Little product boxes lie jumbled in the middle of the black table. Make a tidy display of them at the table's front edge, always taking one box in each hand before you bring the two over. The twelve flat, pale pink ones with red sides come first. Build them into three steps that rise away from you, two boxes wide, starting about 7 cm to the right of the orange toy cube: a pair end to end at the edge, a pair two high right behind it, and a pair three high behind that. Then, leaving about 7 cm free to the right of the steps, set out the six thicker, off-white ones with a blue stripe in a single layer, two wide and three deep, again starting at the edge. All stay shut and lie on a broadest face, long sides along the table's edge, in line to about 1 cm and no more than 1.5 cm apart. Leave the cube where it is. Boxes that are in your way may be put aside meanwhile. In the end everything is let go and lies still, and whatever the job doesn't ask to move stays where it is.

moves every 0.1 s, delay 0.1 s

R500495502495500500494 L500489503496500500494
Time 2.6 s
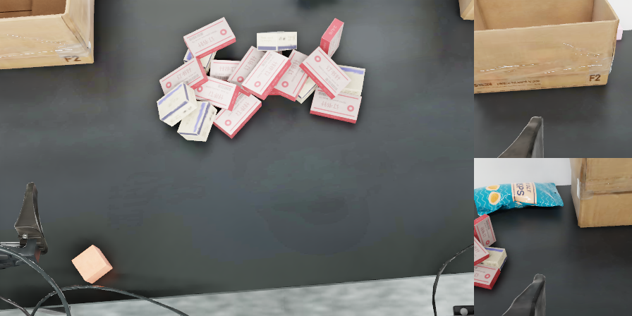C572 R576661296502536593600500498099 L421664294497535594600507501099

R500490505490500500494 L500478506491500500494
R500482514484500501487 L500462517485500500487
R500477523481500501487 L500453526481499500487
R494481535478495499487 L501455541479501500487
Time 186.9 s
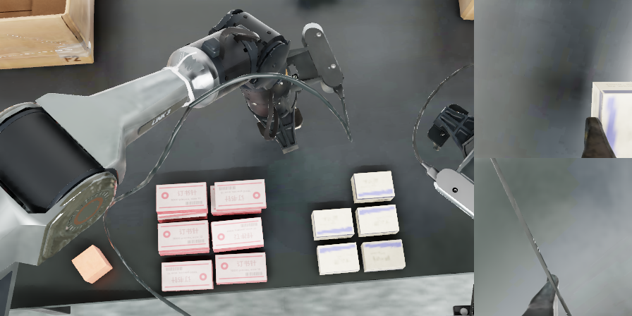C572 R565693310499600506432495573085 L507696323515599504527499404036

R515483507496545503500 L539489453500516500500
R509484507496542502500 L534490459500514500500
R506486506496538502500 L528493466500511500500
R503488506497530501500 L517500475500508501500
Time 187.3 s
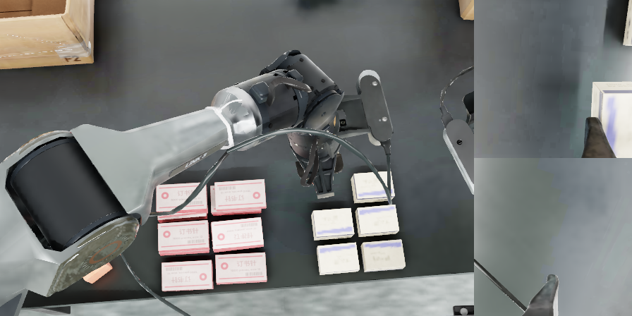C572 R570688314499600502472498596085 L519694309516599501511499401036

R502490505497524501500 L510506482500505501500
R500493503498515501500 L503511489
R500495502499508500500 L498515494
R499497501499503500500 L496514498
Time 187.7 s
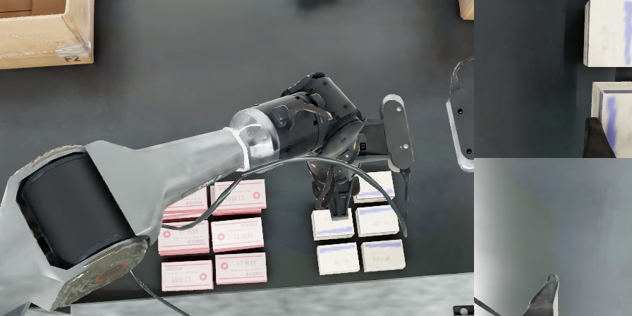C572 R571687315499600500491500600085 L521695304516599500506499400036

R499497502 L497511499
R499497502 L498509500
R499497502 L498508500
R499498501 L498508500
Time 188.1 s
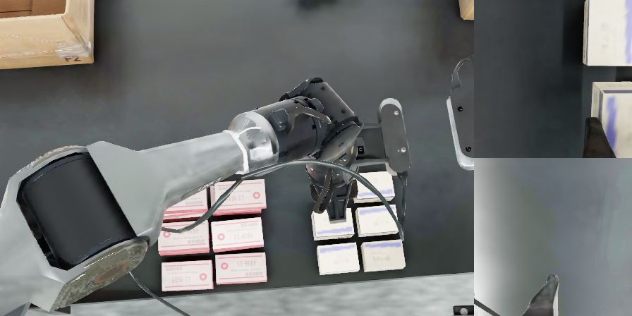C572 R571686315499600500492500600085 L521695304516599500506499400036

L497508499
L498507500
L498504500
L499502500
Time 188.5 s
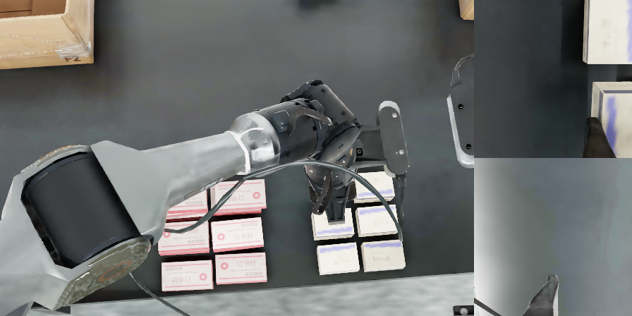C572 R571686315499600500492500600085 L521697304515599500507499400036

hold
hold
L501509500
L503518499499500499500
L502523499
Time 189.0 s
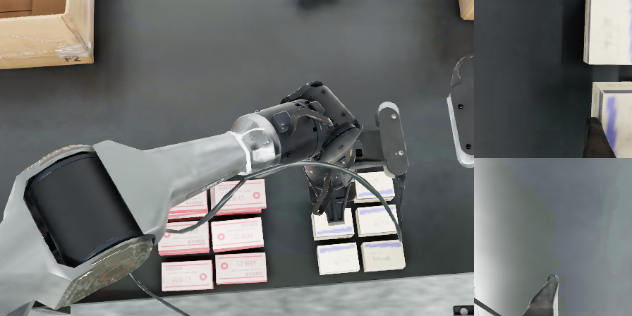C572 R571686315499600500492500600085 L521699304515599500507499400036

L501523498
L501518499
L502514500
L501508501501500500500
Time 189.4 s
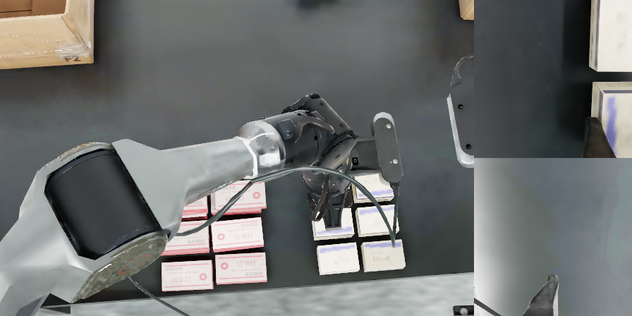C572 R571686315499600500492500600085 L521706304515599499507498400036

L500504501
L499501501501500500514
hold
L500500500500501500496
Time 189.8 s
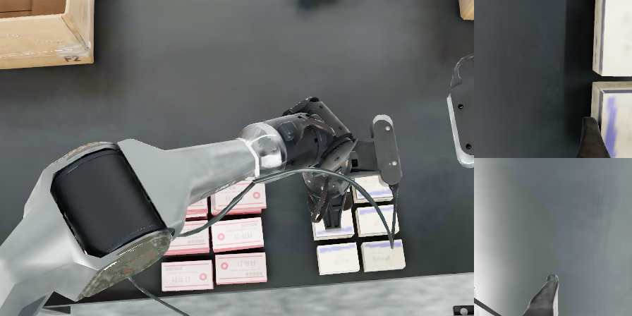C572 R571686315499600500492500600085 L521707304515599500507499400044

L500499500500501500491
L500487502501501500500
L500475504502501500500
L493469504501500502500
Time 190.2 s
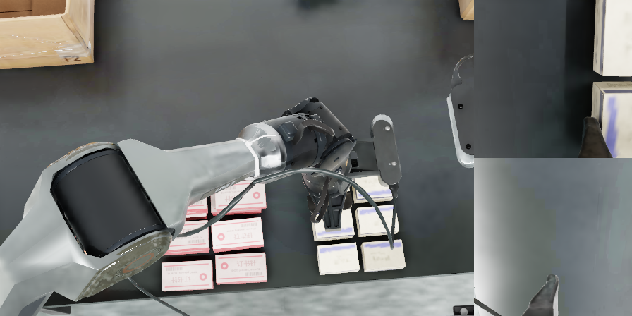C572 R571686315499600500492500600085 L521706304515599500506499400039

L487467504501499503500
L478470502500498508500
L470474499499498512500
L464479497498499516500
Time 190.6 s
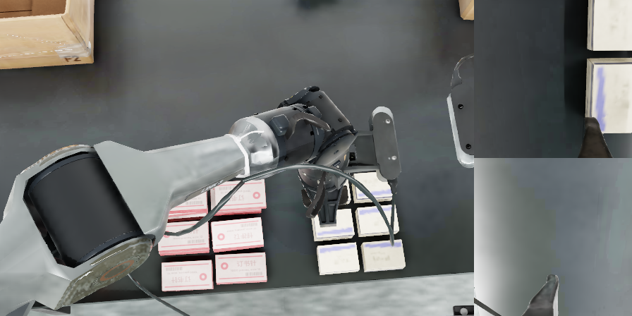C572 R571686315499600500492500600085 L517699304510600501505500400039

L463482496498499516500
L468483498499499513500
L473483500500498510500
L482487501500498506500
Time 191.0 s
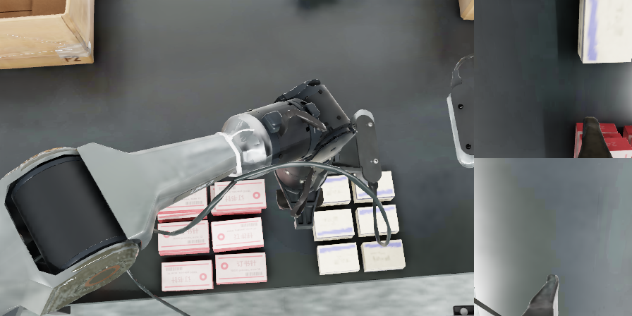C572 R571686315499600500492500600085 L506694302493600499504499400039

L488492501500498504500
L493495501
L495495501
L496495500
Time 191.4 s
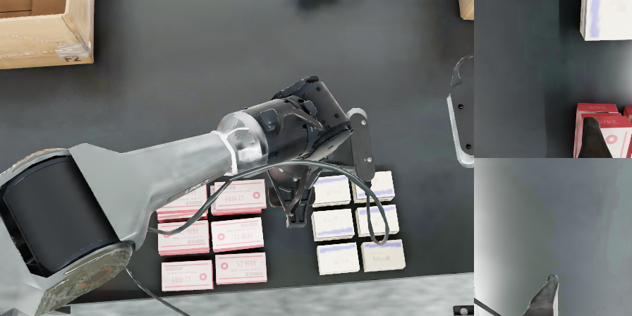C572 R571686315499600500492500600085 L504693302490600499505499400039

L496495500
L497496501
L498497501
L499498501
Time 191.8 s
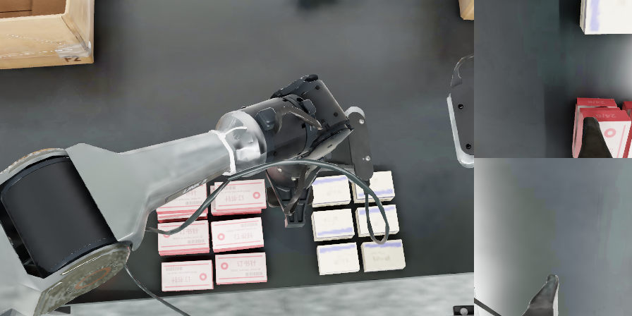C572 R571686315499600500492500600085 L503692302489599498506499400039

hold
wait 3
L500513501500500500494
L500526501500500500494
L500531501500500499487
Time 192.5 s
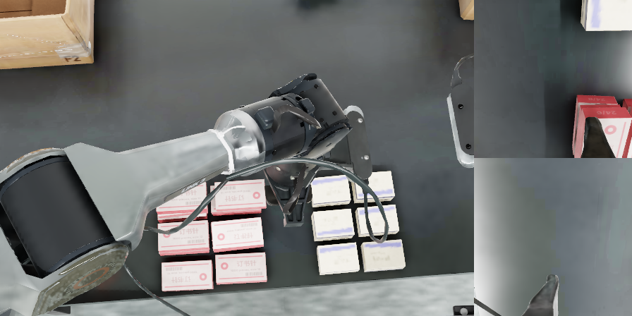C572 R571686315499600500492500600085 L503693302489599498506499400033

L501533501500500500487
L501527500500500500487
L501523500500500500492
L500514500500501499500
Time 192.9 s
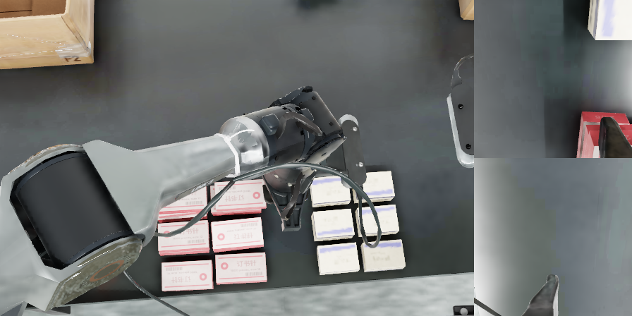C572 R571686315499600500492500600085 L503700302489599498507499400016

L499507501
L497504501
L496503500
L495503500
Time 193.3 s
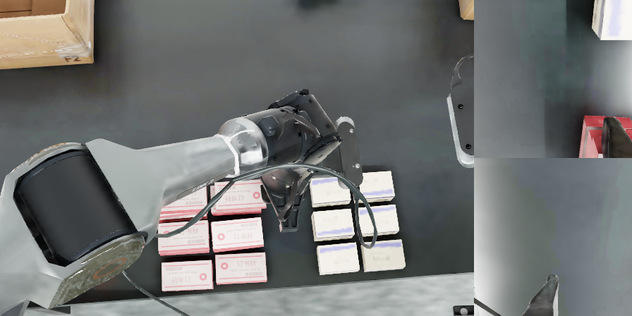C572 R571686315499600500492500600085 L502702302489599498507499400015

L496502500
L497502500
L497502500
L498501500
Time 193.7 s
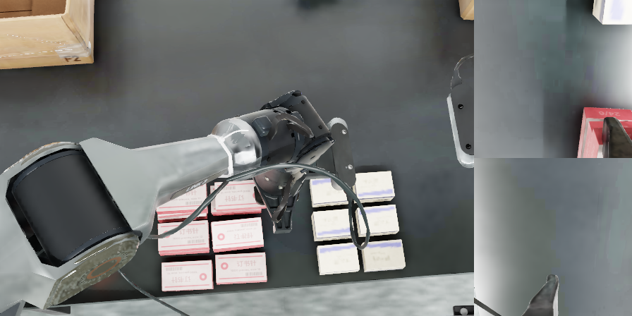C572 R571686315499600500492500600085 L500702302489599498508499400015

L497502499
L498502499
hold
L501502501
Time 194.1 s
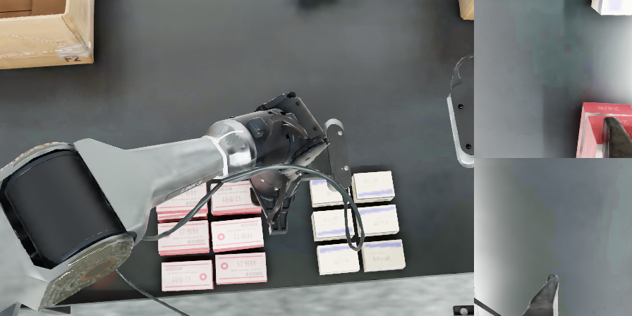C572 R571686315499600500492500600085 L499702301489599498508499400015

L501502501
L506503496499501501500
L510504492497500502500
L510491494498500501500
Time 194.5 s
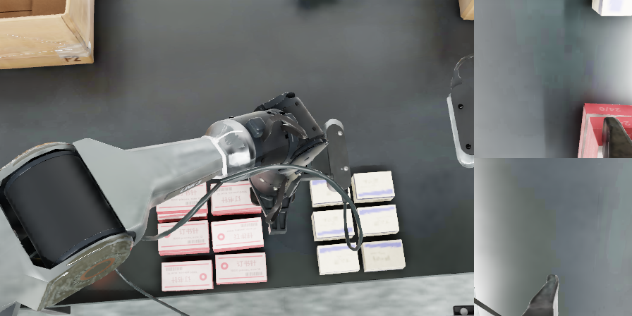C572 R571686315499600500492500600085 L500702302490599498506499400015

L508479495499501500500
L495473497499500500500
L485470500499499499500
L464477504500499498540
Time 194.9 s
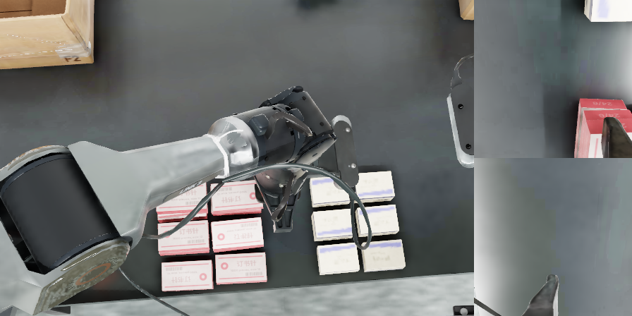C572 R571686315499600500492500600085 L500696302490599499506499400015

L444486506500499498540
L431492506500499497540
L430493506501500495537
L429492506501500495524
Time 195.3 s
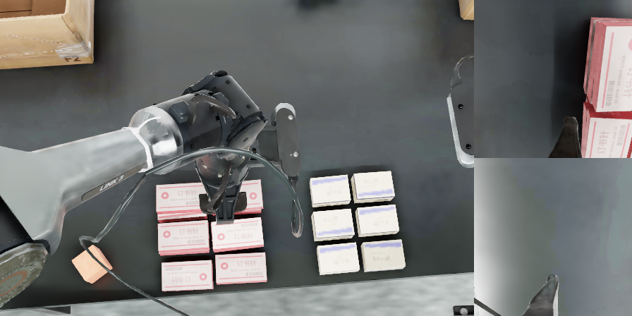C572 R571686315499600500492500600085 L480690303491600498507499400069

L430492505500501495508
L436493504500501495500
L442494503500501495500
L456495502500501496500
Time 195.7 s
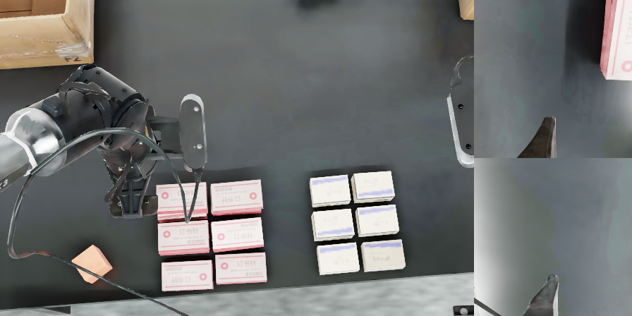C572 R571686315499600500492500600085 L453687304496600499507499400085

L466496502
L483498501
L494499500
hold
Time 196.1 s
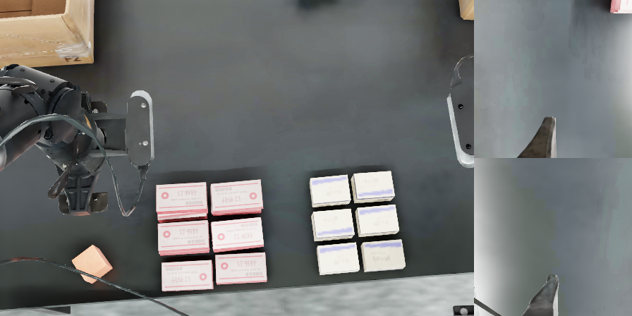C572 R571686315499600500492500600085 L445686305498600500505500400085

L502500499
L503501498
L503501498
L502501499
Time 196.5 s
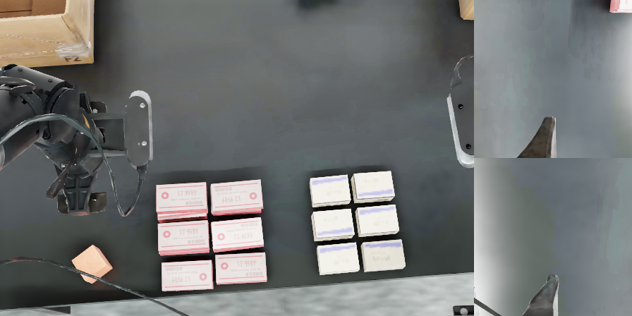C572 R571686315499600500492500600085 L445686305498600499506499400085

hold
hold
hold
hold
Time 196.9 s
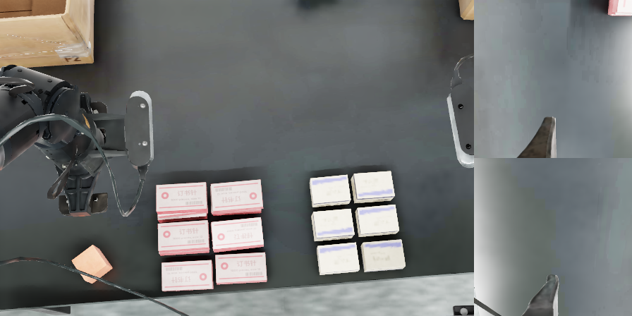C572 R571686315499600500492500600085 L445686305499600499506499400085

hold
hold
hold
hold
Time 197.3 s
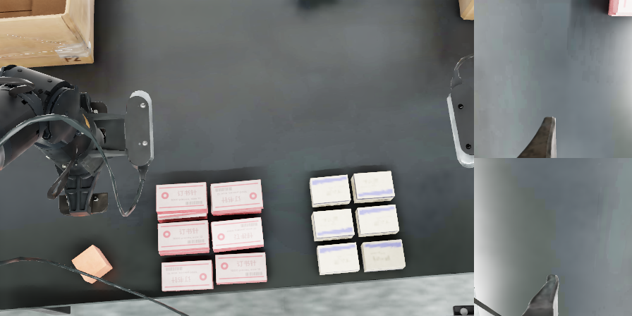C572 R571686315499600500492500600085 L445686305499600499506499400085

hold
hold
hold
hold
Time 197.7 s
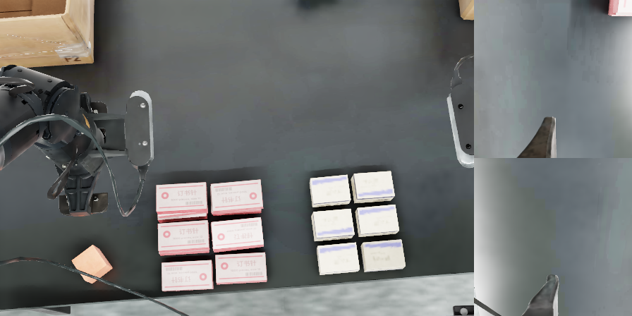C572 R571686315499600500492500600085 L445686305499600499506499400085

hold
hold
hold
hold
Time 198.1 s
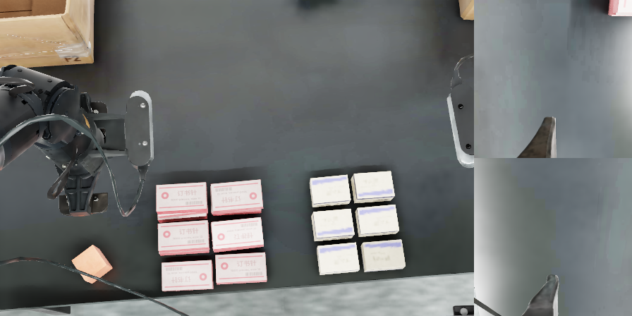C572 R571686315499600500492500600085 L445686305499600499506499400085

done
